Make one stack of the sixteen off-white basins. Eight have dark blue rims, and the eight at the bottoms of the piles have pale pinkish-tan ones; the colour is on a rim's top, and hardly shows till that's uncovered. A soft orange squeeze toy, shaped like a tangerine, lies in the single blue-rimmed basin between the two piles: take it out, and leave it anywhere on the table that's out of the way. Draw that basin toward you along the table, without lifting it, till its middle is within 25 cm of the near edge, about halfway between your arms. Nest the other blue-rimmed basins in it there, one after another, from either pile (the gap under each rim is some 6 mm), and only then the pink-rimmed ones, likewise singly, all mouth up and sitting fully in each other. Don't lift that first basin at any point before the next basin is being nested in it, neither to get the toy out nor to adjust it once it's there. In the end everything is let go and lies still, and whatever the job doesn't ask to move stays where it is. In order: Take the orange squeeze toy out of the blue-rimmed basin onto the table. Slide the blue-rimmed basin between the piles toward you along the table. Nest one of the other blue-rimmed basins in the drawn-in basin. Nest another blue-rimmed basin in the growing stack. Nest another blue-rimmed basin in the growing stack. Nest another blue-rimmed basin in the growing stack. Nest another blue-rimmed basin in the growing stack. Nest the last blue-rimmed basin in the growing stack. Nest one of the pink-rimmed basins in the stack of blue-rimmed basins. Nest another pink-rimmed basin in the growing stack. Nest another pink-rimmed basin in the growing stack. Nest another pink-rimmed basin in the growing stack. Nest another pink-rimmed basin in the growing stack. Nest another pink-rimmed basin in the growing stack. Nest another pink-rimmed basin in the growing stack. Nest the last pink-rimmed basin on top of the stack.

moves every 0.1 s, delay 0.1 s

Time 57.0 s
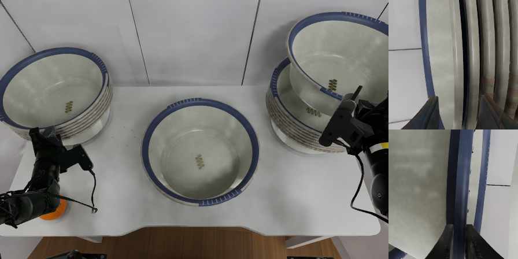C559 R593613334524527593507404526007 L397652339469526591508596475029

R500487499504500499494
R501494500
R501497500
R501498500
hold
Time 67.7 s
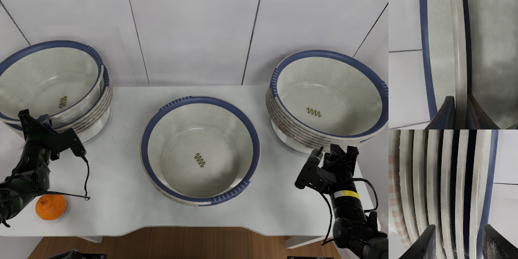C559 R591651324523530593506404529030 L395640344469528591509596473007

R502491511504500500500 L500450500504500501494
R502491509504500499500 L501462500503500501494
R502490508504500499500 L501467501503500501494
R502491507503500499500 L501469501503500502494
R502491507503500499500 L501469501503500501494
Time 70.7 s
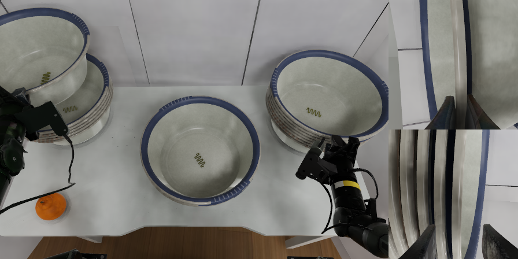C559 R592649329523527594506404526030 L395615345468525591508597476007

R500500501500500500489 L530501498500509500494
R500500502500500500495 L533502497500510500494
R501500502 L537505494499511500494
R501500502 L539508492498512500494
R501500502 L543508491498513500494
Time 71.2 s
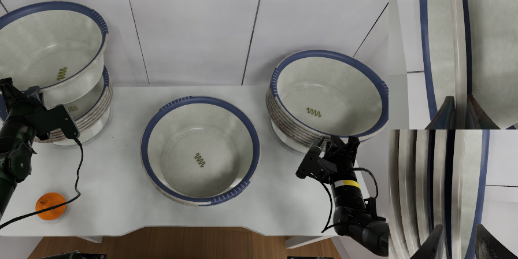C559 R593649330523527594506404526020 L408612344481522596505598479007

L532509492497510500494
R500500502 L531510490497510501494
L534511488497512501494
R500500502 L540511485497514501494
L530510488496510501494
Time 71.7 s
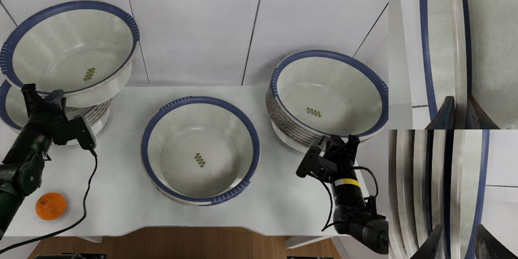C559 R593649330523527594506404526020 L424612340498521598501598479007

R500500502 L530511487496511501494
R500500503 L533511484497512501494
R500500503 L539512481497514501494
R500500502 L529512485497511501494
R501500502 L527512484497511501494
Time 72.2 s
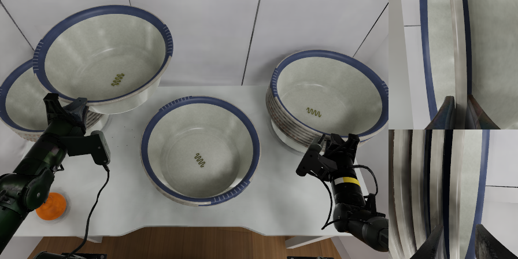C559 R593649331523527594506404526020 L438613334515521597497598479007

R501500502 L530513480497512502494
R500499502 L536514477497514502494
R500499502 L526513482496511502494
L525514481497511502494
R500501501 L528514478497513502494
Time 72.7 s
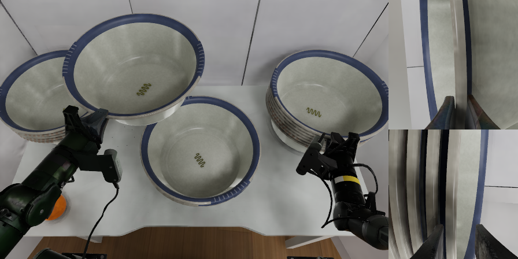C559 R593649332523526594506403525020 L449614328530521593494598480007

R500501501 L533515473497515502494
L523514481497511502494
L521515480498511503494
R500500501 L524516476498512503494
R500499501 L528517471498515503494
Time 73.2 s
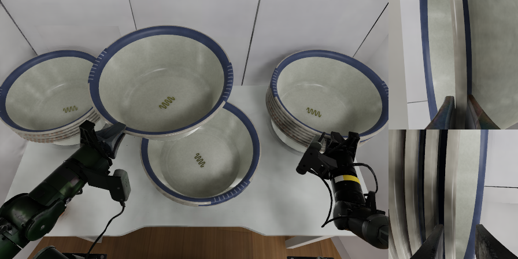C559 R593648332523526594506403525020 L461616319546521586491598481007

L527522469498515503494
R501499501 L525527469499515503494
L523530469499515502494
L515522480499510502494
R500498501 L508527488499505501494
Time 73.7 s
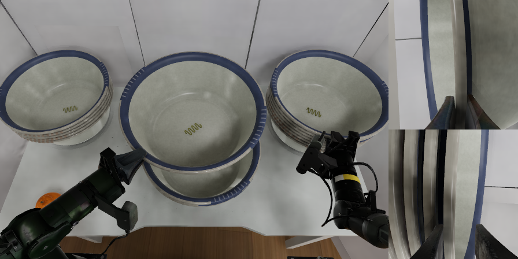C559 R593648333523527594506404526020 L472624306563523574485597483007

R500498501 L504535494500503501494
R500498501 L504545494
R500497501 L503535495
R500497501 L502538498498501503494
R500498501 L501540501496500503494
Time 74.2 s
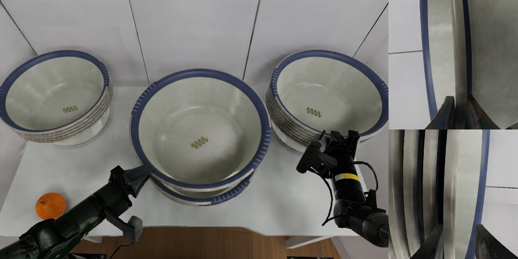C559 R593649333523527593507404527020 L474635303567522571484598484007

R500497502 L501540501496500503494
R500497502 L501530500497500503494
R501497502 L500527499496500504494
R501497502 L499524499496500505494
R501497503 L499524499495500505494
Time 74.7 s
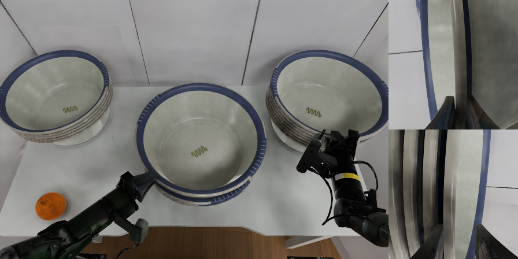C559 R593649333523528593507404527020 L475646304566527570481596481007

R501497503 L498524498495500505494
R501497503 L497522498494500505494
R501497504 L497520497494500505494
R501498504 L497520497494500505494
R501498504 L497521497494500506494
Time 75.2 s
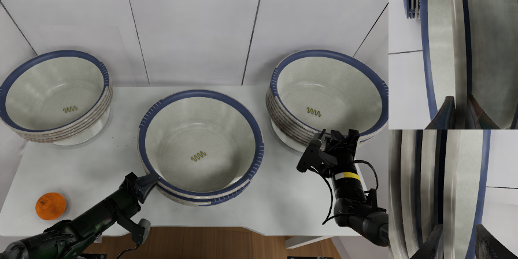C559 R594648334523528593507404527020 L475651304565531569479595477007

R501498504 L497522497494500506494
R501498504 L496520497494500506494
R501498504 L496518497495500505494
R501498503 L496517496495500505494
R500498502 L496517496495500505494
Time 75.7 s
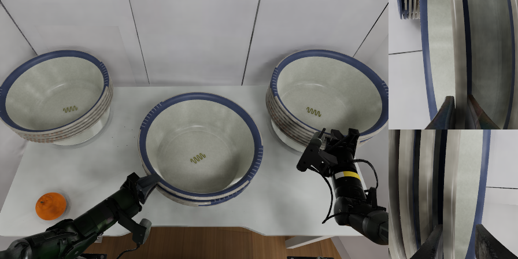C559 R594648334523528593507404527020 L475653304564533569477594476007

R500498501 L496517496495500505494
R500498501 L496517496495500505494
R500498501 L496516497495500504494
R500498501 L496514497496500504494
L497512497496500503494
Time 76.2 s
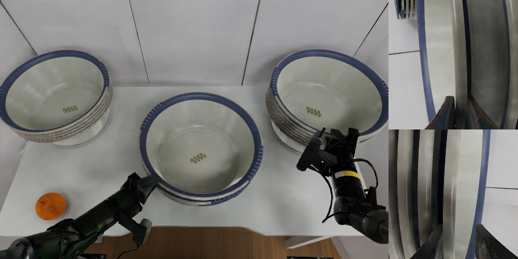C559 R594648334523528593507404527020 L475654304564534569476594475007

L497509496497500502494
L497508496497500502494
L497508497497500502494
L498508497498500502494
L498507497
L498505498
L498504499
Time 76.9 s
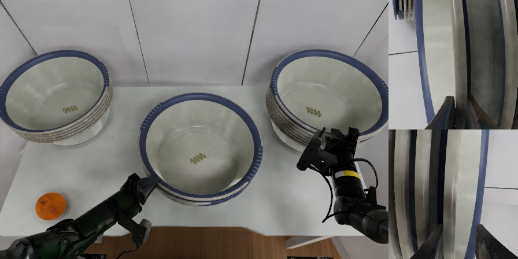C559 R594648335523527593506404526020 L475654304564535568475594475007

L498504499
L498504499
L499503499
L499503499
L499503499
L499503499
L499503499
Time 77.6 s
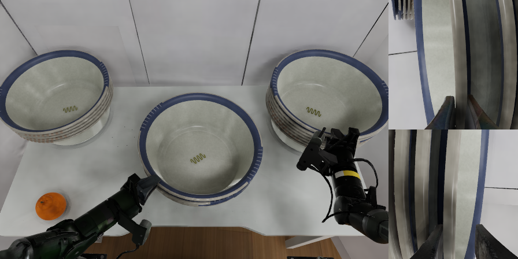C559 R594648335523527593506404526020 L475654304564536568475593475007

L499502500
hold
hold
hold
L500500499500501500514
L500500500500501500514
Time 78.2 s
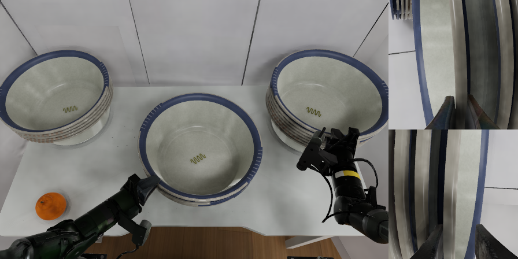C559 R594648335523527593506404526020 L474656303563537568475593473009

L500498500501501499510
L504489502504501498500
L494485496502500499511
L484482490501499501510
L477485503501492501505
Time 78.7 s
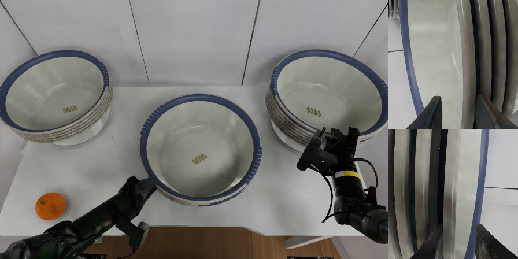C559 R594648335523527593506404526020 L470658300561543566471590467029

L474486521504486499500
L483484524506488497500
L481482529507487496500
L478482533508485496500
L479482532508486496500
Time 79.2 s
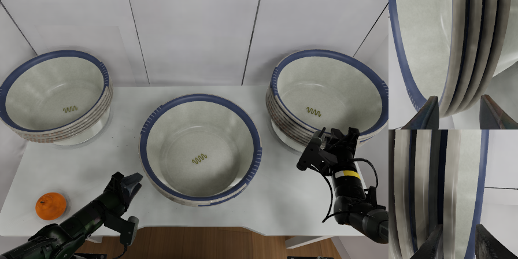C559 R594648335523527593506404526020 L460658306548546575476589461030

L477481532509486496500
L473481533510484496500
L475480530510486497500
L472480529510485497500
L467481529510484498500
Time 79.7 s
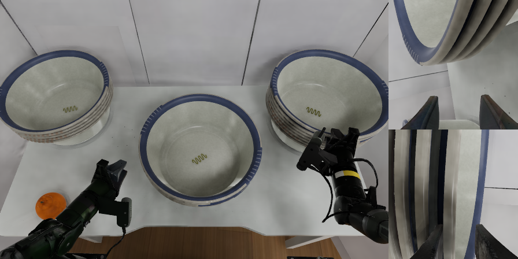C559 R594648335523527593506404526020 L448659315531544584485590459030

L471480527511486498500
L468480526511485498500
L465480526511485499500
L469480522511487499500
L468480521511487500500
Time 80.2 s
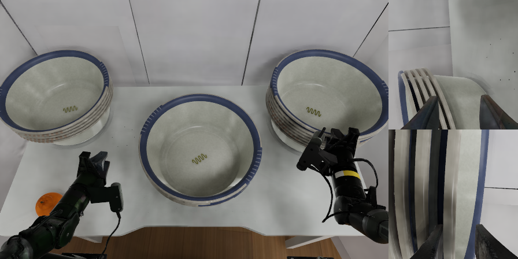C559 R594648335523527593506404526020 L434659322511542590495591459030

L464479520512486500500
L468479519512488501500
R500500500500500500481 L466479517512487501500
R500500500500500500481 L462480516512486502500
R500500500500500500494 L465480514511487502500
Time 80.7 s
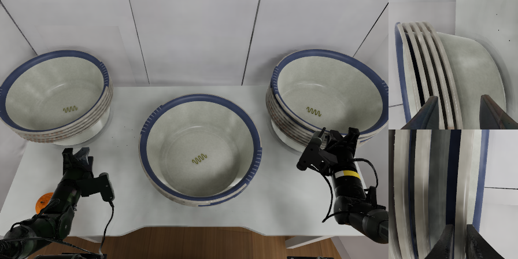C559 R594648335523527593506404526008 L419660326491538592504592462030

R500499500500500500494 L462479512512487503500
R500499500500500500494 L458479511512486503500
L462479511512487504500
R500489499 L468479519511491504500
R500479499 L471478527510493504500
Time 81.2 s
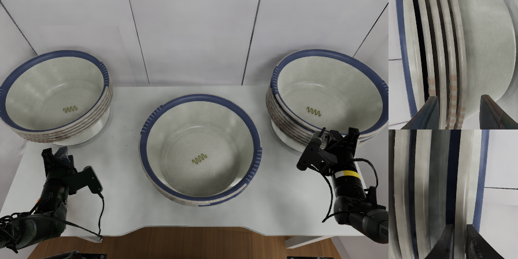C559 R594648335523527593506404526008 L405660327475535590510594467030

R500466498501501500494 L478478528509496504500
R499456498 L487479525509499504500
R499454499504500499494 L493480521508500504500
R500451500505500499494 L495480519508501504500
R500449500504500500494 L495479518508501504500
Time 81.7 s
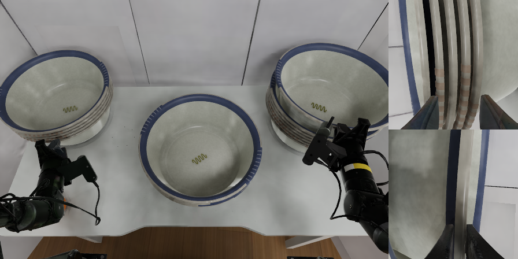C559 R594637334524529593506404529008 L398660333469533589511594469030

R500449499504500500494 L496480517508501504500
R499461499504500500494 L497481515508501503500
R500466498504501499494 L497481513507501503500
R500469498503501499494 L497480513508501503500
R500469498503501500494 L497480512508501503500
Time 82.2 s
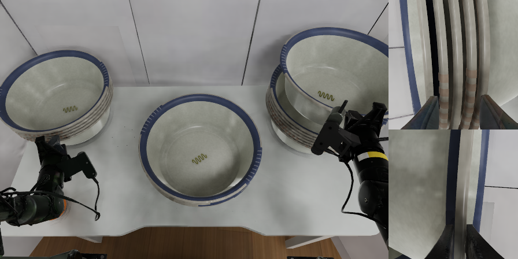C559 R594624335524529593506404528008 L398660335469533589511594469030

R499469499504500500494 L498481511507501503500
R499471499505500500494 L498480511507501504500
R499474499505500500494 L498481511507501504500
R499476499505500500494 L498482511507501504500
R499477499505500500494 L498482511507501504500
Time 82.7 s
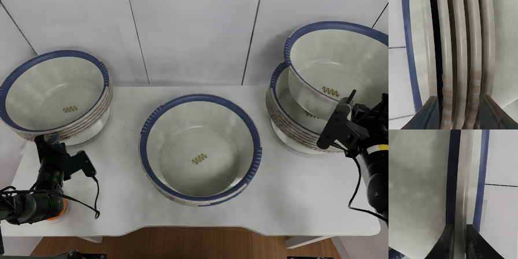C559 R594617335524530592506405529008 L397659336469532590511595470030

R499477499505500500494 L499484509506501503500
R499479498505500500494 L499485508505501503500
R499482498505500500494 L498486508505501503500
R499484498505500500494 L498487509505500503500
R499485499505500500494 L499489507504500502500
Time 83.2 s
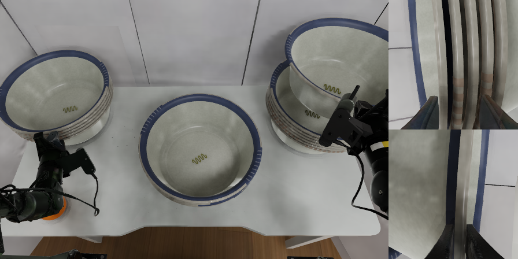C559 R594615335524530592506405529008 L397657338469530590510595472030

R499485499505500500494 L499491506504501502500
R499486499504500500494 L499491504503500501500
R499490500503500500494 L499491504503500501500
R500495500 L500492504503500501500
L500492503503500501500
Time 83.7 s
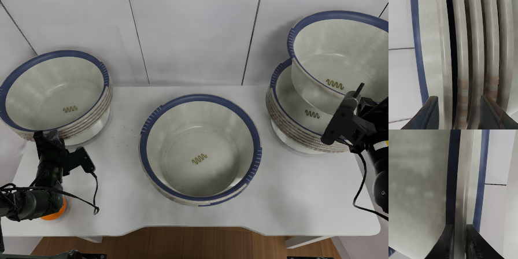C559 R594612334524527593506404526008 L397657339469529590509596472030

L500493503503500501500
L500494502
L500495502
L500497501
hold
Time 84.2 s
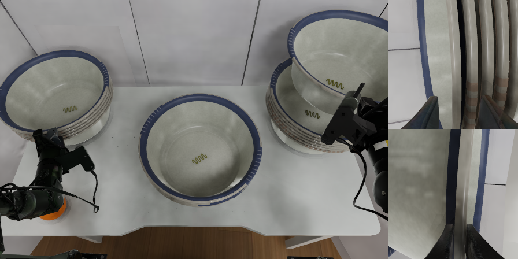C559 R594611334524527593506404526008 L397656339469527591509596475030

hold
hold
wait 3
R484501499500495500494 L500500501500500500489
R469501497500490500494 L500500501500500500489
R466502497500489500494 L500500502500500500494
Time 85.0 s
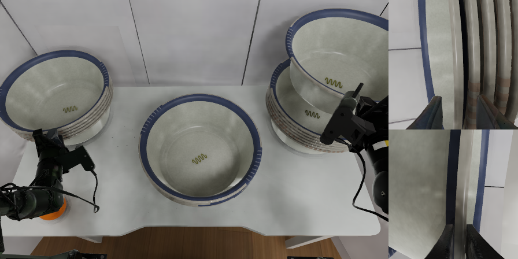C559 R591611335522525594505403525008 L397655340469526591508596475022

R464504494500488500494 L499500502
R462506491499487500494 L499501502
R458507490498486500494 L499502502
R470506492498490499494 L499502501
R470508490498489499494 L499503501
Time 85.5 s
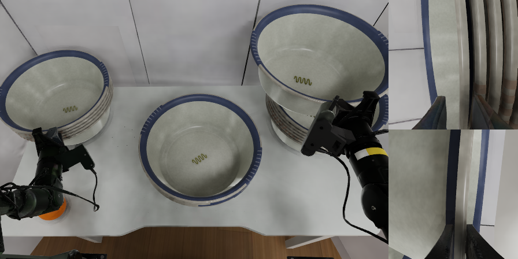C559 R573609332502523597501403523008 L396654340468525591508597476019

R467510487497488499494 L499504502
R460510485497486498494 L499504502
R472510489497490498494 L499503501
R472510487497489499494 L499503501
R469511483498488499494 L499503502
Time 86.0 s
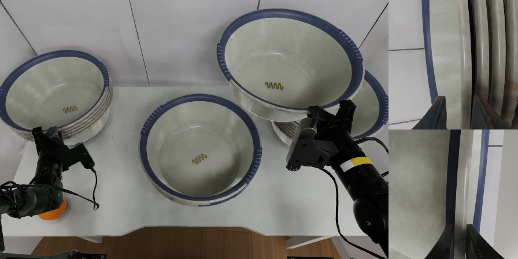C559 R561610327487522597498403522008 L396654341468525592508597476019

R464512480498485498494 L499504503
R463513478498484498494 L499504503
R463514476498484497494 L499504502
R465514477498484497494 L499503502
R466516475498484497494 L499503502
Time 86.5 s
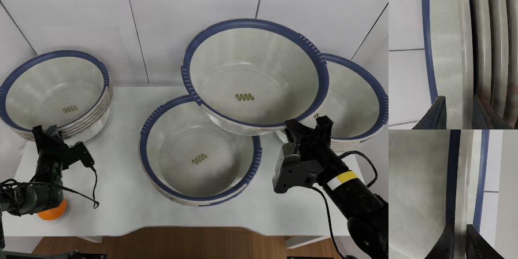C559 R545612318465522591493402520008 L396654342468525592508597476019

R467518474498484497494 L499503501
R469518474498484498494 L499503501
R473523475498485498494 L499502501
R476528475499486498494 L499502501
R477530475500487498494 L499502501
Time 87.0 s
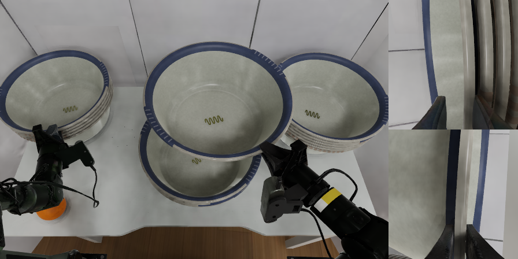C559 R533618308447524582488403520008 L396654343468525591508597476019

R485522483500491498494
R492526491501495499494 L499501500
R497533497 L499500500
R499541499
R499533499500499498494
